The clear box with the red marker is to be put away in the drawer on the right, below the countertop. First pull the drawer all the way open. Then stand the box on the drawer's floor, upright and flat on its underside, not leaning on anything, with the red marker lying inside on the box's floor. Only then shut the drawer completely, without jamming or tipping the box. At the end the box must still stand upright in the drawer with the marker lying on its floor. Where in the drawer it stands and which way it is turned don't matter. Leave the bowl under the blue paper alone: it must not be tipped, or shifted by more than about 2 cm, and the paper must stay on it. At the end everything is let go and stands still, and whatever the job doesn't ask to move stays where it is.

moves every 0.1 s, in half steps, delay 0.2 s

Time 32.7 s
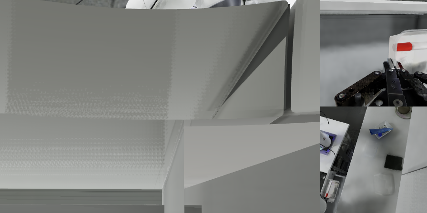C578 R450849349530595503595470498002e533734380

R478600487491498502498
R485602486493498503498
R487596487493498503498
R489588487493498503498
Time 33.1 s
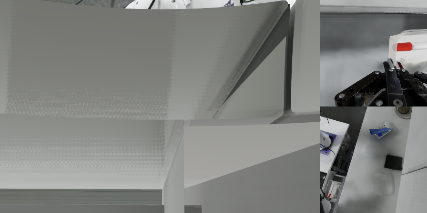C578 R447863349530595503595470498002e528741376

R489570487491500502498
R488558489491500502498
R486548489491500504498
R488540489491500504498
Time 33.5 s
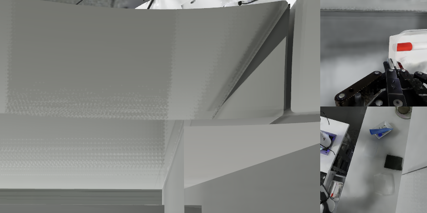C578 R447875348531595503595469498002e524748374

R488532489491500504498
R490528489493498503498
R490524489493498503498
R492524490493498503498
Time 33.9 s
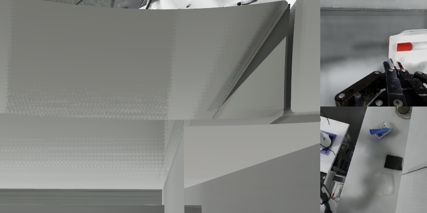C578 R447881348531595503595469498002e522751373

R492526490491500502498
R492526490491500504498
R492522492491500504498
R492514492493500504498
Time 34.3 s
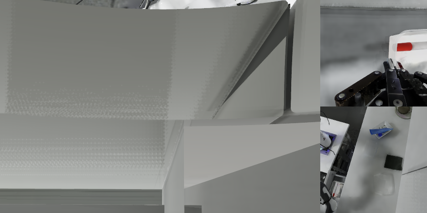C578 R447884348531595503595469498002e521753373

R492508490493500503498
R492506490493500503498
R494504490493500503498
R496506491493500503498
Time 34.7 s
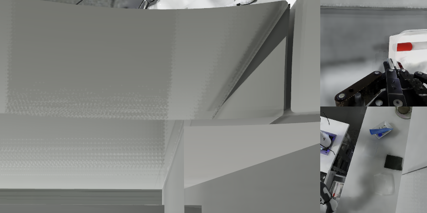C578 R447885348531595503595470498002e521754373

R496506493493500503498
R497504497
hold
hold
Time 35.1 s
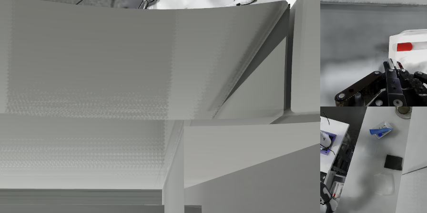C578 R446886347530595501595470499002e520754373

hold
hold
hold
R504500501500500500533
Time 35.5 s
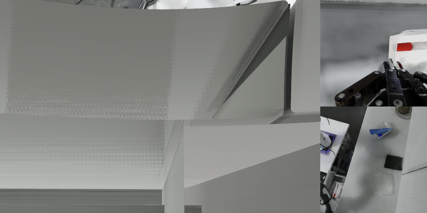C578 R446886347530596500596470499002e520754373

R504500501500500500533
R504500501500500500530
R506498501500500500521
R504496501500500498513
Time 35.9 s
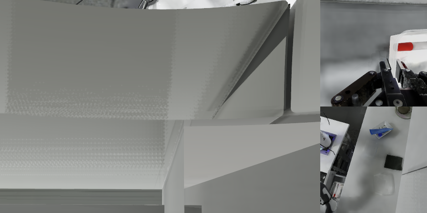C578 R445886347529596500596471500018e520754373

R504496501
R502496500
R502496500
R502496500
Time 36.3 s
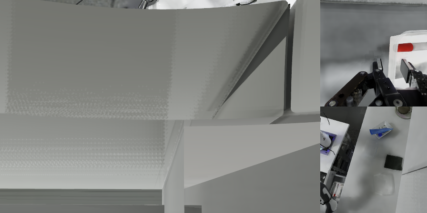C578 R446886347529596500596471500035e520754373

R502496500
R502496500
R502496500
R502496500
R492472500
R484448500
R481412504497500503500
R477384509494500507500
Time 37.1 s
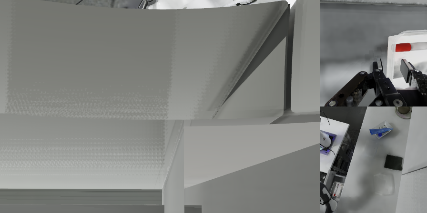C578 R446885347530595499595470500035e520753374

R488366518491500512500
R502360527488498516500
R520368546481498518500
R531376561477500521500
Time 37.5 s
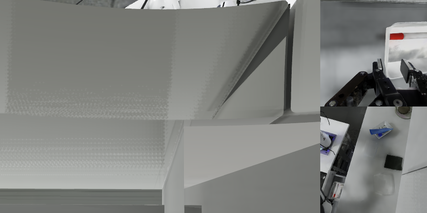C578 R441870346527596494596473500035e523745378

R534414582475502521500
R537448595471504518500
R536478593474504514500
R533496596474504514500
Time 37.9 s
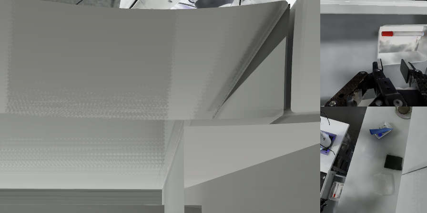C578 R442852353519597483598482503035e532731387

R529502593474504514500
R525502586476504515500
R522504588476504515500
R521508587474504514500
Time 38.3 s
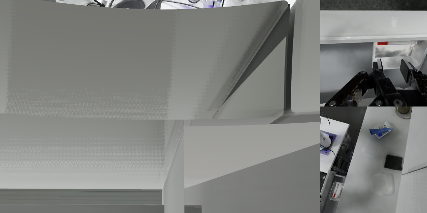C578 R446850367514594469599487503035e536724397

R518510580476504515500
R514536563476506515500
R508562543478506513500
R504574526483504512500
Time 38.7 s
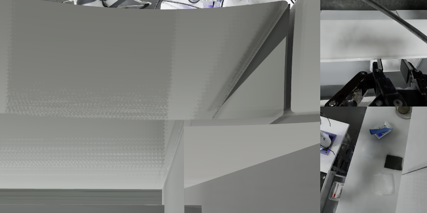C578 R449852380509589456600492503035e537721403

R499592514488504509500
R492606506489504510500
R489606502490504508500
R489586487497502505500
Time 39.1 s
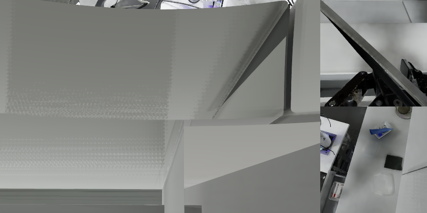C578 R451859383503584445600497501035e534723406

R486562474
R480536464
R476522461
R478516464505502505500
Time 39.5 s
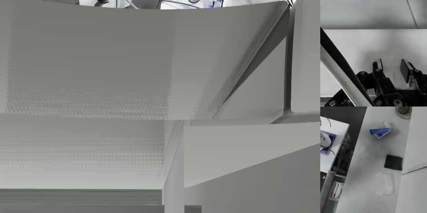C578 R453870381502581441600498500035e528728404

R479516466505502503500
R483518459506502501500
R485516443
R484516418
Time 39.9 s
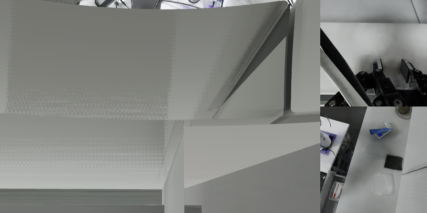C578 R452870376501581441600500501035e527728403

R485516398
R485516381
R485516373
R484516375
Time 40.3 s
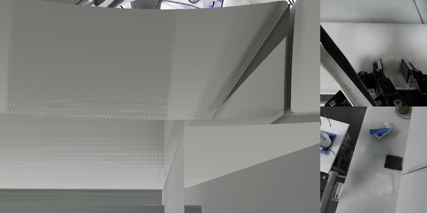C578 R452870368501581442600500501035e528729400

R484516377
R485516381
R484516387
R485516392
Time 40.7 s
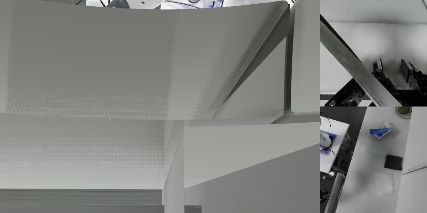C578 R452870352501581442600500502035e528730395

R484518402
R485518425
R485518435
R484518445
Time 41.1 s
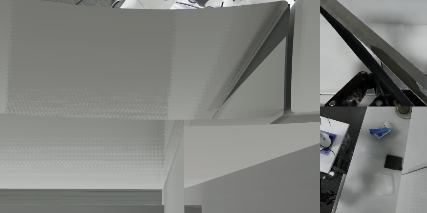C578 R452870338502581442600500502035e528732390

R483518459504506501500
R484518461504506501500
R484518463504506501500
R484518461
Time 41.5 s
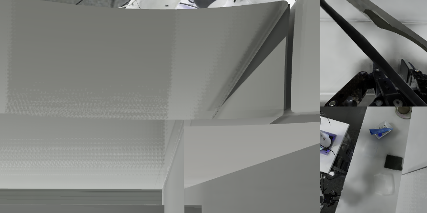C578 R452870332502581441600499502035e528733388

R484518461
R484518461
R484518461
R484518461
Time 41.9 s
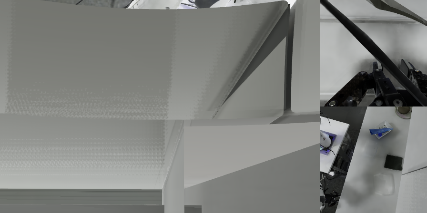C578 R452870330502581442600499502035e528733387

R484518463
R483518467
R484518474
R485518478
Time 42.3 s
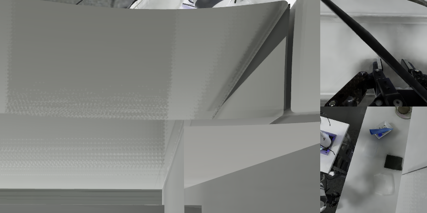C578 R452870327502581442600499502035e528734386

R484516480
R484516480
R484516480
R489516479
R492512480
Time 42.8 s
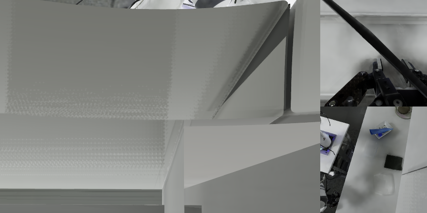C578 R451870326501582442600499501035e528735386

R494506480
R496504481
R497504479
R497498493498500500508
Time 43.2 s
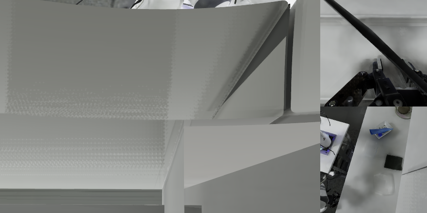C578 R450872326500582443600500500035e528736385

R499492506498500500508
R500482525498500500518
R504472546498500500512
R503458564498500500521
R505448581499498498512
